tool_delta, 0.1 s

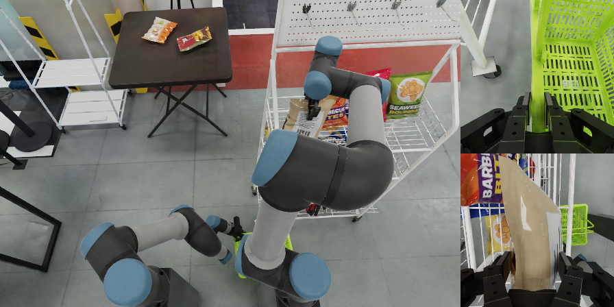R 284 816 694, 0 100 -2, 4 -2 -100, 52. L 54 1727 477, 64 76 -4, 9 -13 -99, 15. Camera 1907, -2 85 53, 100 2 0

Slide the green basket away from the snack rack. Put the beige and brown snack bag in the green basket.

R500541500501500493499 L475492478500500500485
